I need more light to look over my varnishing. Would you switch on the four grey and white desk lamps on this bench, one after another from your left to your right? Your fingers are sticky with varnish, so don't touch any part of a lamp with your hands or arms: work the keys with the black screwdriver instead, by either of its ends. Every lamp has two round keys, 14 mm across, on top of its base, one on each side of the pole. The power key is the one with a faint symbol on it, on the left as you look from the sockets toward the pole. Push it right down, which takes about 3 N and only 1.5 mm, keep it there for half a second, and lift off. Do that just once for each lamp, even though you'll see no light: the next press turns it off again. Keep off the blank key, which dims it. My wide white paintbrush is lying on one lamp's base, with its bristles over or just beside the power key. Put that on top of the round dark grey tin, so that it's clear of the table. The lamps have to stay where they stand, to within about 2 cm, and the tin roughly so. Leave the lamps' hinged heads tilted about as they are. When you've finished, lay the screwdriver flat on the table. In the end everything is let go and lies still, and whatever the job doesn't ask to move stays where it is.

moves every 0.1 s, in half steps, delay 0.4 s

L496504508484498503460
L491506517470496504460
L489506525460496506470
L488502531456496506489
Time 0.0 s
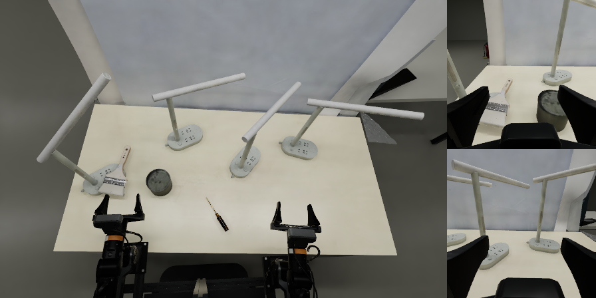C565 R573704296506501600600499494099 L425718303494512599600499506100

L486504541456498508500
L487506547454500508500
L485510557456502508500
L483514563456504508500
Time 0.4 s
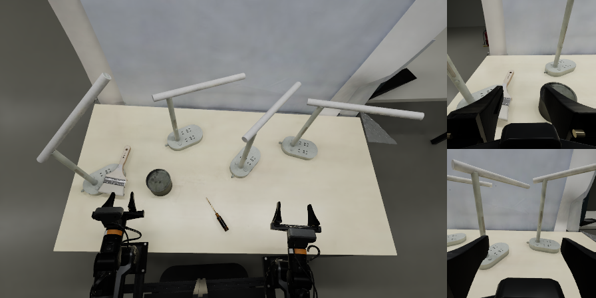C565 R573704296506501600600499494099 L424720306493529596600502507057

L484520573458506506500
L484524577460508504500
L487518559472506502500
L485522557476506501500
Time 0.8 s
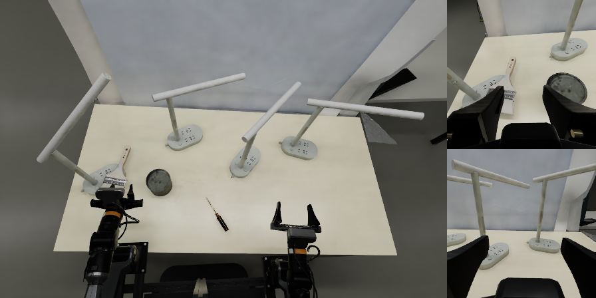C565 R573704296506501600600499494099 L422722313491553585599509505056

L483532563474508499500
L480534569474508499500
L474538568474510497500
L467544562474508495500
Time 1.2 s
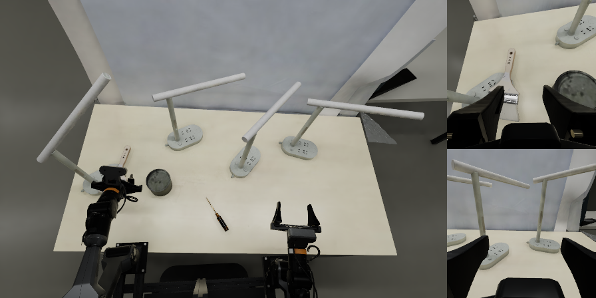C565 R573704296506501600600499494099 L419726324492570571599513498056

L465540558476508495500
L474530543484506497500
L478524533488506497500
L479522527490504495500
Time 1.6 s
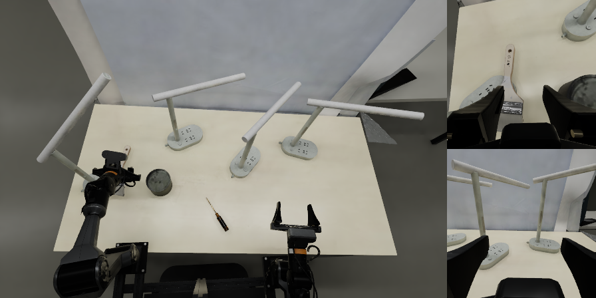C565 R573704296506501600600499494099 L415733335495580559599512492056

L479520525492504494500
L483518523494502494500
L487514519496502494500
L489512517496502496500
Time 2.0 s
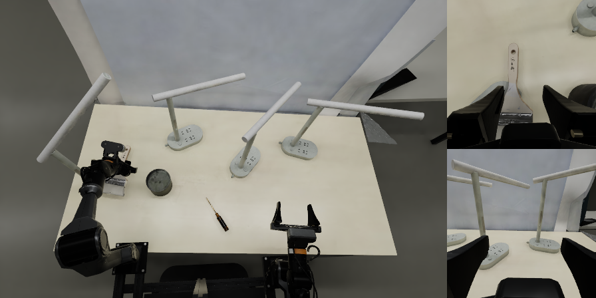C565 R573704296506501600600499494099 L411739342499586551599509487056

L491510515
L491508515496500496500
L491508513496500494500
L491508513496500494500
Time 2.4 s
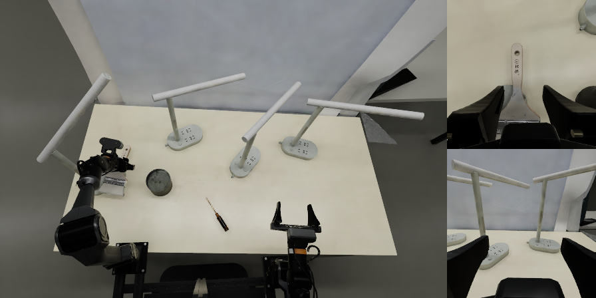C565 R573704296506501600600499494099 L408742345501588548599507486056

L494504508
L498500506
hold
hold
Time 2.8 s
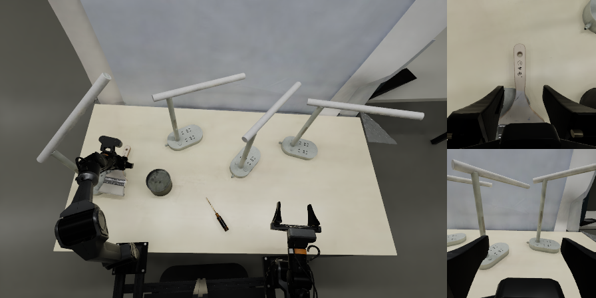C565 R573704296506501600600499494099 L406744347502589546599505485056

hold
hold
hold
hold
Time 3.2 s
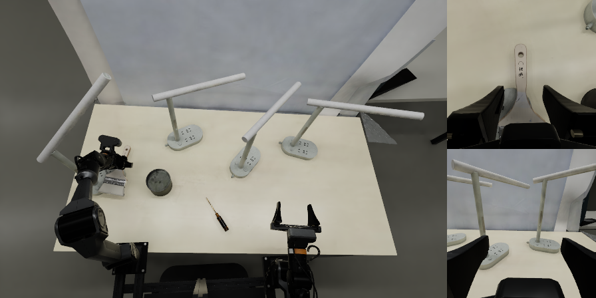C565 R573704296506501600600499494099 L406745347503589545599504484056

hold
hold
L499518512500500502493
L499536524500500502493
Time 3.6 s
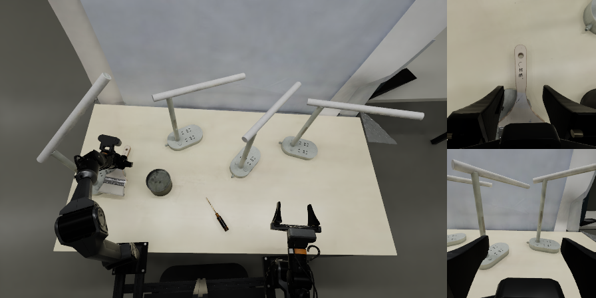C565 R573704296506501600600499494099 L406744348504589545599504485056

L500550534
L500552538
L502540530
L501528520504502504500
L501518512
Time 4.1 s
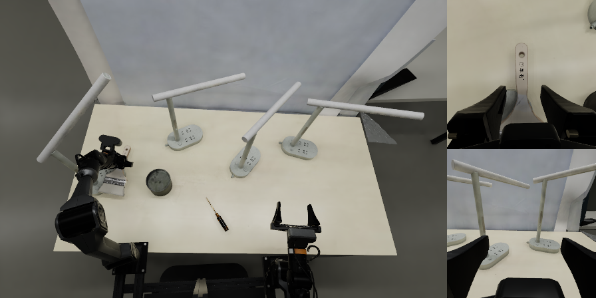C565 R573704296506501600600499494099 L405748349504590543599503485050

L500516508
L502514504
L504512500
L504508498
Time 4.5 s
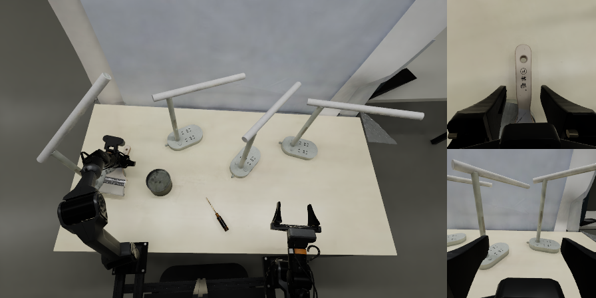C565 R573704296506501600600499494099 L405755353504590544599503485050

L504508498
L504506498498500502460
L504506498498500502460
L502504498500500502467
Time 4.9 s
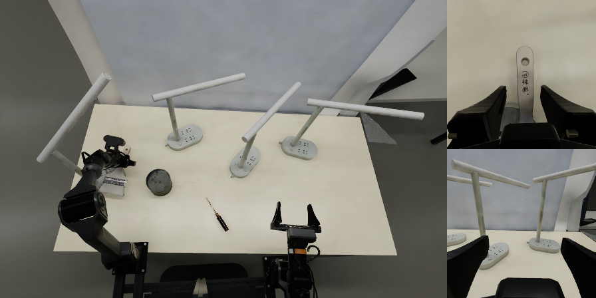C565 R573704296506501600600499494099 L405757354503589545599504485050

L500504498500500502478
L500504496500500502478
L500504496500500502478
L500492496
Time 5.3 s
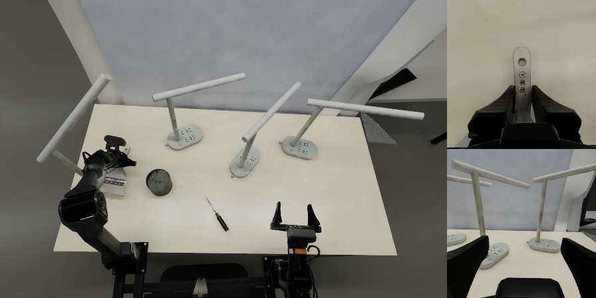C565 R573704296506501600600499494099 L405757354503589545599504485023

L500478496
L526450495496500496490
L552420493492500492490
L570416494490498493490
